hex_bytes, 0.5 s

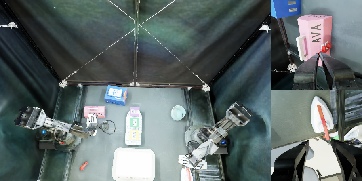R 343 1109 18, 7 97 -23, 96 -13 -25, 39. L -265 1155 339, 0 77 64, -1 64 -77, 0. Camera 1255, 2 90 43, 100 -2 0

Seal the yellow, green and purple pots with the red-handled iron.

6F69288A388F94669A543800800800800800800FFF
